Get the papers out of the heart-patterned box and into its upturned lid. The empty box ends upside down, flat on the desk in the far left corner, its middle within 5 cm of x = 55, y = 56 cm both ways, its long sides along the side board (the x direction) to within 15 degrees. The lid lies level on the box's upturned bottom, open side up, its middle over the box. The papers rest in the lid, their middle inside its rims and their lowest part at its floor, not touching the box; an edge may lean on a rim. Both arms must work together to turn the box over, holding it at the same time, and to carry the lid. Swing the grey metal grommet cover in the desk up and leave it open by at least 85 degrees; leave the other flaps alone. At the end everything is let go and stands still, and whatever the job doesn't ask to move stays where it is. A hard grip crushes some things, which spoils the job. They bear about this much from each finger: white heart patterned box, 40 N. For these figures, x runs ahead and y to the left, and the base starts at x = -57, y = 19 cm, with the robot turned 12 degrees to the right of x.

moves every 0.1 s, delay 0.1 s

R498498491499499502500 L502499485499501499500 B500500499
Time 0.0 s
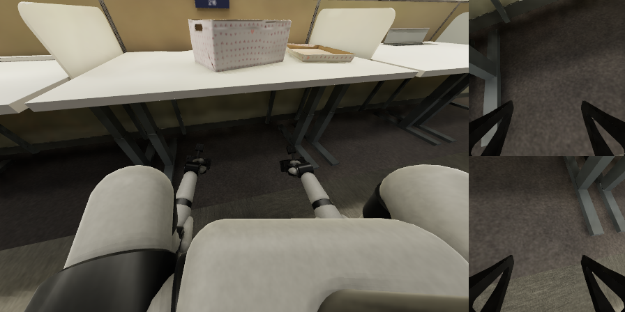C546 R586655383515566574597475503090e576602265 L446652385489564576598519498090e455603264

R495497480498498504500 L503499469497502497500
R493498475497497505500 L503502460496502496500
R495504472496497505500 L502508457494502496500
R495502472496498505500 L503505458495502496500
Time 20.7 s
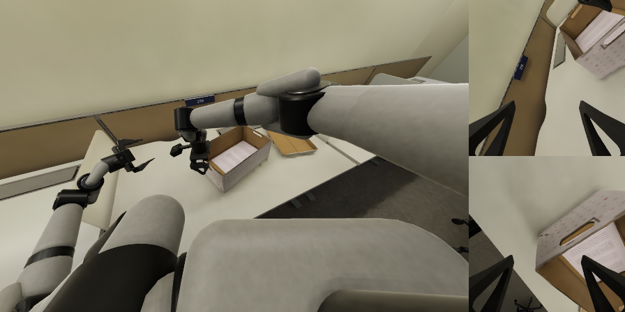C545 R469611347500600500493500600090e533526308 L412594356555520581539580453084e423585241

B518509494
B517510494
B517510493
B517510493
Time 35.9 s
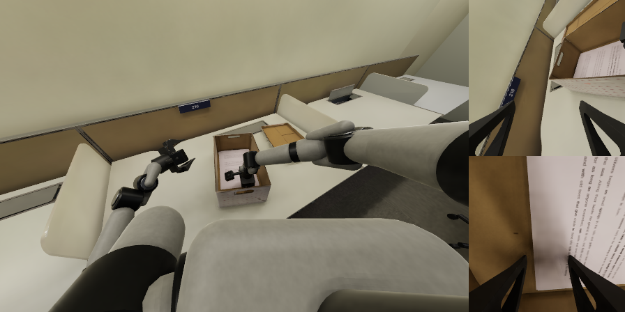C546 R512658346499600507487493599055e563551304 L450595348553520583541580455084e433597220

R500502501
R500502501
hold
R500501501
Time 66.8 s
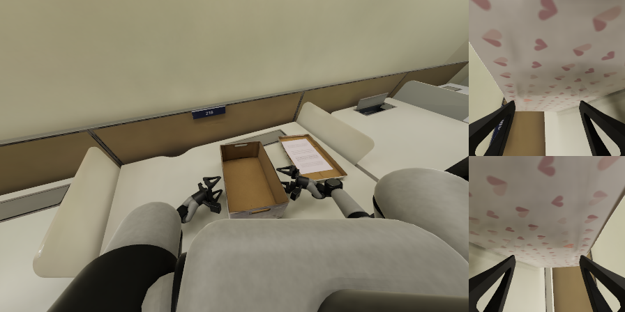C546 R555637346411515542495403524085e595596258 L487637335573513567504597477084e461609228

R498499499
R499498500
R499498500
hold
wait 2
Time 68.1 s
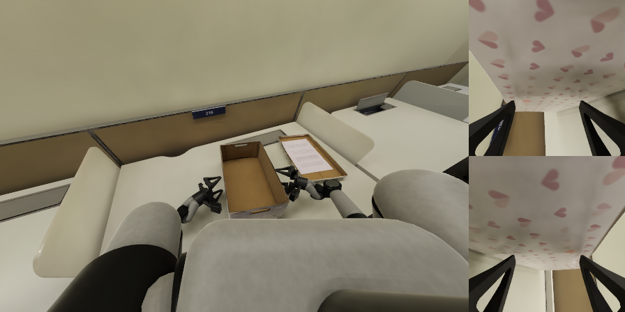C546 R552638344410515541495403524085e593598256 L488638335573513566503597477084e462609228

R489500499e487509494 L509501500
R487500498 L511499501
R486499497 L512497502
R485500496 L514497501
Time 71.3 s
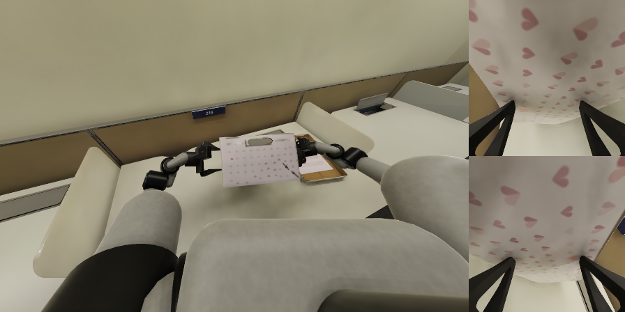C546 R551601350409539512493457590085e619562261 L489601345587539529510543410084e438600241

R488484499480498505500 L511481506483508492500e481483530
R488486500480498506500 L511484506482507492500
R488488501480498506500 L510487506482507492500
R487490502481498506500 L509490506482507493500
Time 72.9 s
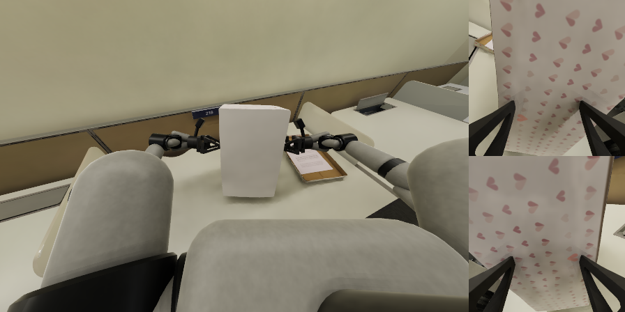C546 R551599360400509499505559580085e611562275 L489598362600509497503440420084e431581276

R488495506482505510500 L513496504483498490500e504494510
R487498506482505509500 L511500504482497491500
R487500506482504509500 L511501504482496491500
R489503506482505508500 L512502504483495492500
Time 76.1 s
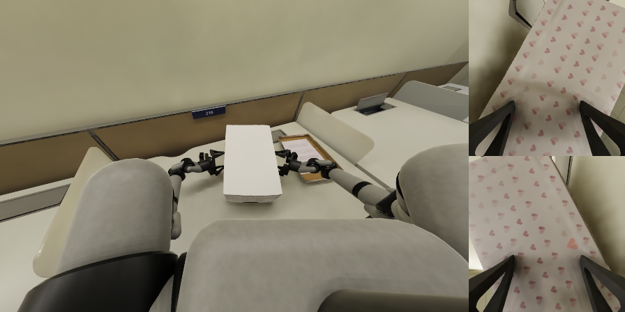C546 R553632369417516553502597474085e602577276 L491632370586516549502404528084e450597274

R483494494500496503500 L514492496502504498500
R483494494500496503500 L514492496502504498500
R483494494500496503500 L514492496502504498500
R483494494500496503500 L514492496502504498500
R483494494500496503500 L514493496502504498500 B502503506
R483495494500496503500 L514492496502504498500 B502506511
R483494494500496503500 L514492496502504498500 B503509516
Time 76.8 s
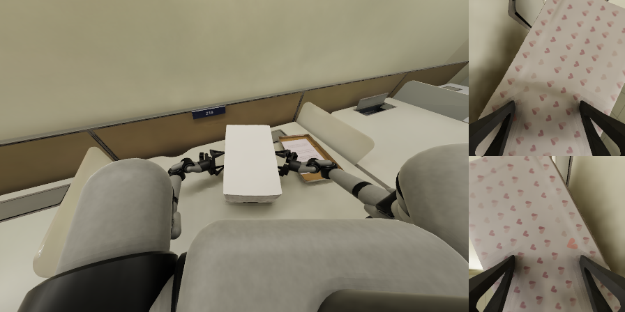C546 R552632369417516553502597474085e601577277 L490632370585516549502404528084e449597273

R483494495500496503500 L514492496502503498500 B503511518
R483494495500496503500 L514492496502503498500 B504512519
R483494495500496503500 L514492496502504498500 B504512519
R483494495500496503500 L514494495501504498500 B504512518
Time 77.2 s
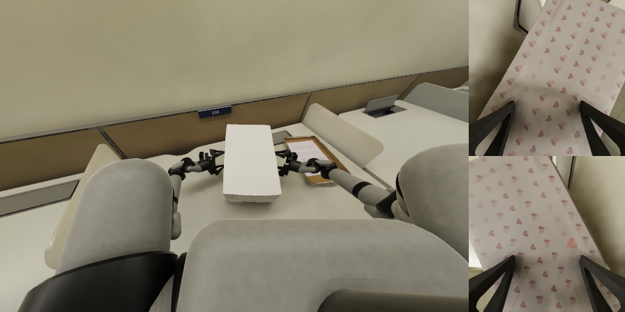C546 R549635373415516550503597474085e601580282 L486634373584516553501404527084e449600274

R483494495500496503500 L514494495501504497500 B503512518
R483494495500496503500 L514495495501504498500 B503512518
R483494495500496503500 L514495494501504498500 B503513518
R483493495500496503500 L514494495501504498500 B504513519
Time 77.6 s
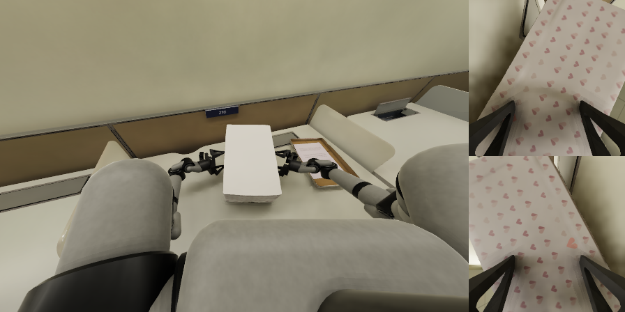C546 R549632370415516551503597474085e601577279 L486631370584516552502404527084e449597272

R483493495500496503500 L514494495501504498500 B504513518
R483494495500496503500 L514494495501504498500 B504512518
R483494495500496503500 L514495495501504498500 B504512518
R483494495500496503500 L514495495501504498500 B503512518
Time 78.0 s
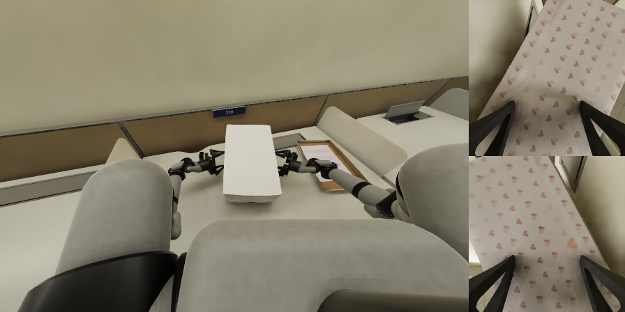C546 R550633371415516551503597474085e602579279 L488633371584516552502404527084e450599273

R483494495500496503500 L514494495501504498500 B503512519
R483494495500496503500 L514494495501504498500 B503512519
R483494495500496503500 L514495495501504498500 B504512519
R483494495500496503500 L514495495501504498500 B504512518
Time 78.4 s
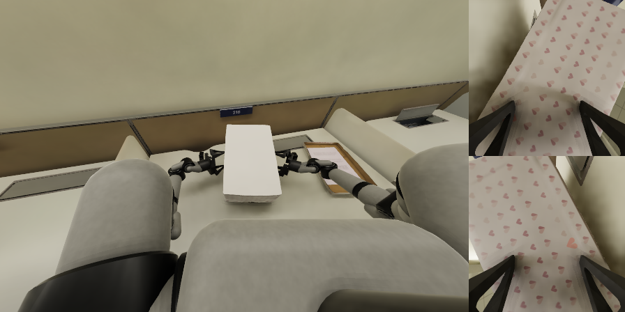C546 R552631372416516552502597474085e603577280 L489630373584516551502404527084e451597275

R483494495500496503500 L514494495501504498500 B504512518
R483494495500496503500 L514494495501504498500 B504513518
R483493495500496503500 L514495495501504498500 B504512518
R483494495500496503500 L514495495501504498500 B504513519
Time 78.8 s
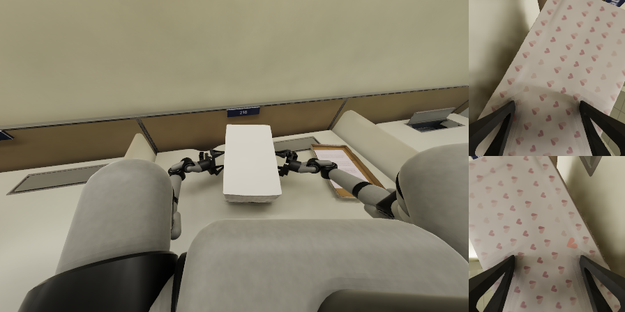C546 R549635370415516550503597474085e602581279 L486634369583516553501404527084e450600270

R483494495500496503500 L514494495501504498500 B504512518
R483494495500496503500 L514494495501504498500 B503512518
R483494495500496503500 L514495495501504498500 B503513518
R483494495500496503500 L514495495501504498500 B503512518
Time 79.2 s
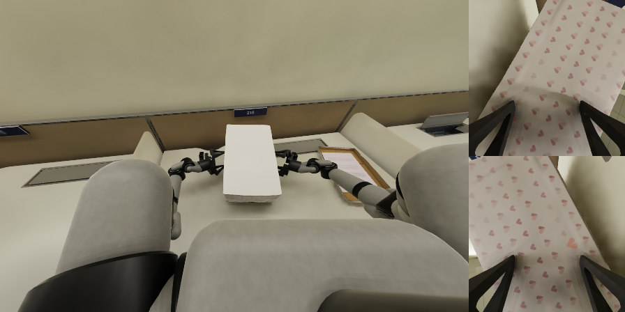C546 R548634372415516551503597474085e599580281 L485633372584516552502404527084e447600274

R483493495500496503500 L514494495501504498500 B504512519
R483493495500496503500 L514494495501504497500 B504512519
R483494495500496503500 L514495495501504498500 B504512518
R483494494500496503500 L514495495501504498500 B504513518
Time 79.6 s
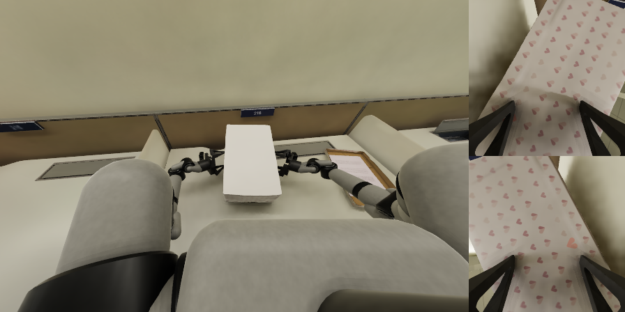C546 R550630370416516551503597474085e602576278 L488630370584516552502404527084e450596272

R483494495500496503500 L514494495501504498500 B504513518
R483494495500496503500 L514494495501504498500 B504512518
R483494495500496503500 L514494495501504498500 B504512518
R483494495500496503500 L514494495501504498500 B504512519
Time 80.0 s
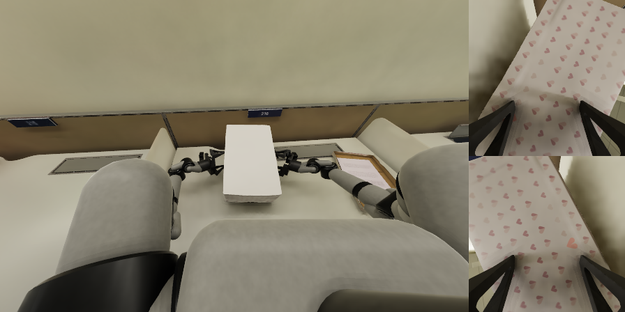C546 R549633371415516550503597474085e601579280 L486633370584516553501404527084e450599272

R483494494500496503500 L514494495501504498500 B503512518
R483494495500496503500 L514494495501504498500 B503512518
R483494495500496503500 L514494495501504498500 B503512518
R483494495500496503500 L514494495502504498500 B504512518
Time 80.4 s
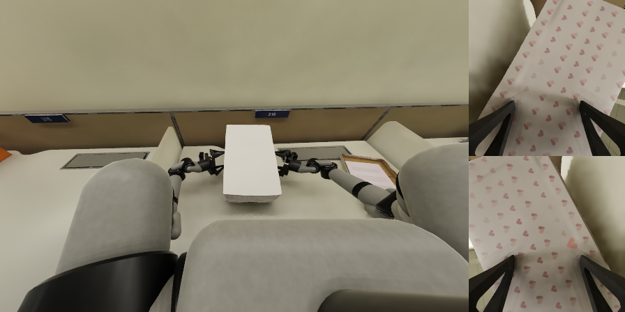C546 R550633374415516551503597474085e602579283 L488633374584516552502404527084e450599276

R483494495500496503500 L514494495502504498500 B503509513
R483494495500496503500 L514493495501504498500 B503506507
R483494495500496503500 L514493496501504497500
R483493495500496503500 L514494496501504498500
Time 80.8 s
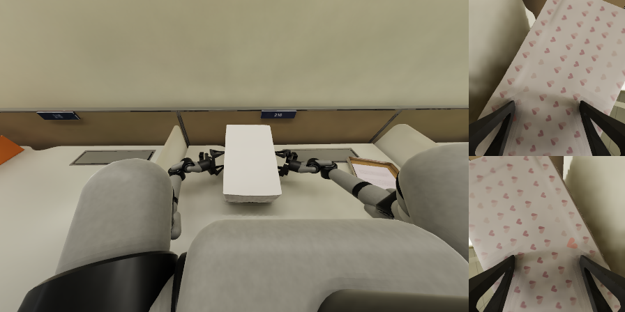C546 R549627371416516551502597474085e601573280 L487627372584516551502404527084e449592274

R483494495500496503500 L514494495502504498500
R483494495500496503500 L514494495502504498500
R483494495500496503500 L514493496502504497500
R481496504500500501500 L512495504502499499500
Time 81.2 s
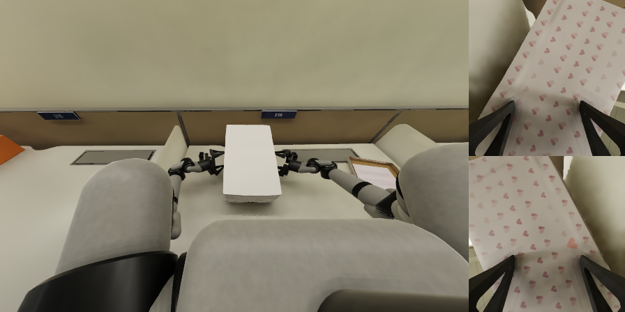C546 R550627371416516551502597474085e600573280 L487627372584516551502404527084e449593274

R480498513500504500500 L510498512501494500500
R478499517500507500500 L509498518501491501500
R478500516500507501500 L509500517501491501500e505503498
R478502515500506501500e484519498 L509501517502492501500e504502498
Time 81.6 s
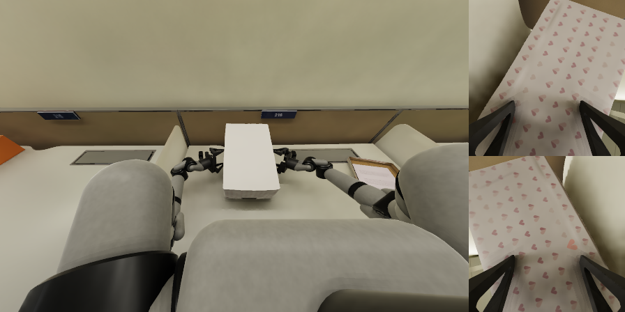C546 R548629379424519562503597474085e598575280 L485628379575519563501404528084e451594273

R479502514500506500500e482521497 L509501513502494501500
R478500508500503501500 L510498509502496500500
R480503502500500501500 L513499505502497499500
R482504502501500501500 L515500503502499499500
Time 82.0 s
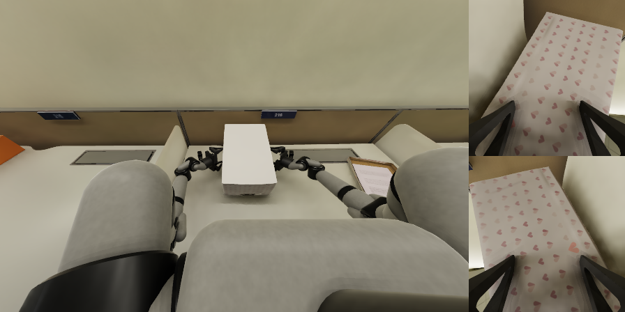C546 R547631384431521569503596474085e594581279 L483631384567522571502404528084e452595273

R483505501500500502500e486513499 L516500502502500498500e501499500
R482501499500499502500e486513497 L516499501502501497500e499498501
R481502496500497502500 L515501498502502498500
R479502494501496502500 L513500498502502499500
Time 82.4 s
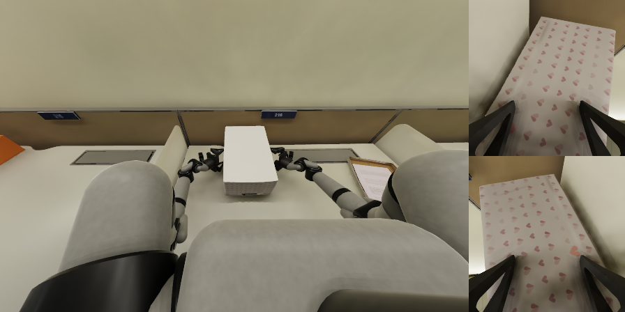C546 R547634386434522572503596474085e591583278 L484634385564522574501404527084e453595273

R482503496501497503500 L516500497502502498500
R483503496500498503500 L518502497501503498500
R483501495500497502500e491507499 L518499497501503498500
R484498496500497502500e492506499 L518497497502503498500
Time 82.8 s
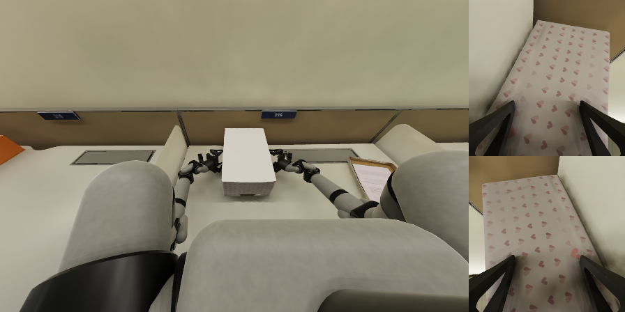C546 R547637386435521573503597474085e590585278 L484637385563523574501404528084e453595273

R482495496500496503500 L518493498502503498500
R481493496501495503500 L518492498502504497500
R482494496501495502500 L518491498502504497500
R482495495500495502500 L518493497502504497500
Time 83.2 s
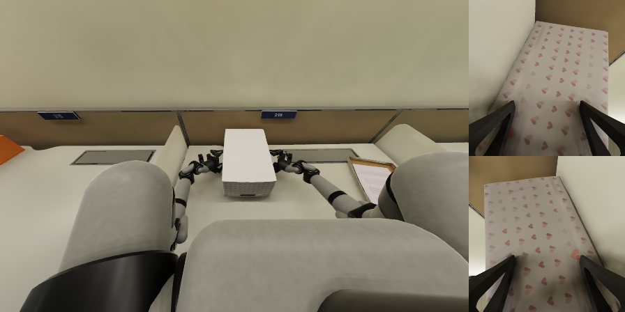C546 R547637386435522573503596474085e589586278 L484637385562523575502404528084e453595273

R482495495500496503500 L519492497502504497500
R482495495500496503500 L519492497502504497500
R482493496501496503500 L519492497502504497500
R482493496501496502500 L519492497502504497500
R482493496500496503500 L519492497502504497500
R482493496500495503500 L519491497502504497500
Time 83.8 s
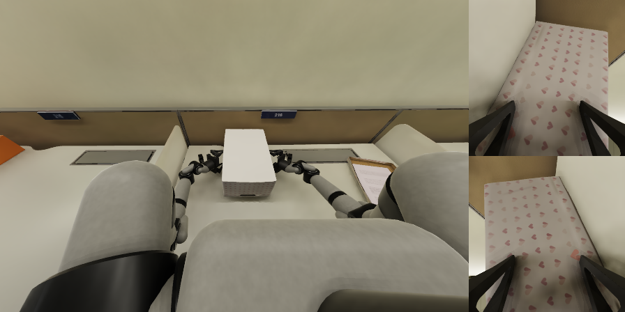C546 R547637386436522573503596474085e589586278 L484637385562523575502404528084e453595273

R482493496501495502500 L518491497502504497500
R482495495500495502500 L519491498502504497500
R482494496500496503500 L519491498502504497500
R482494496501496503500 L519492497502504497500
R493492499502493500500 L506485499503506499500
R505490502504490498500 L493477503505509501500
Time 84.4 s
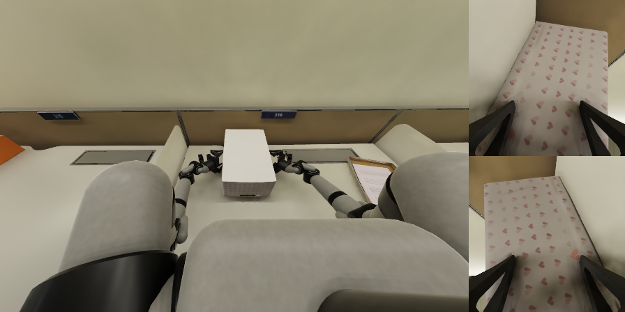C546 R547638385434521572503597474085e589584279 L484637385563523574502404528084e452594274

R511490504505490497500 L485476505506508502500
R511486504507490495500 L487467503508509505500
R510487498509487491500 L492466492509512509500
R507489498506491494500 L496476492507509507500
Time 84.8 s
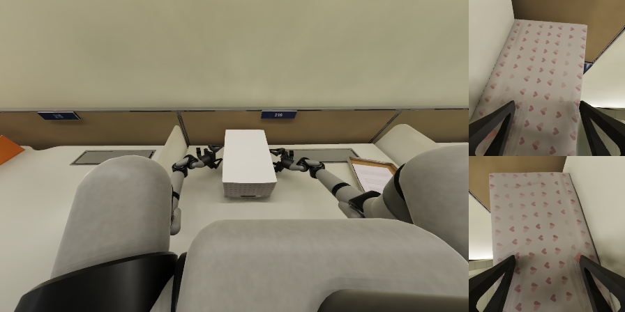C546 R549634385424520562514598485085e590579285 L481626385572520566511402518084e447590276

R510491497506491493500 L498475493507510508500
R508492492507488491500 L500470489509513510500
R508493494505491493500 L499474492507509507500
R510490497506492493500 L500471494508509506500
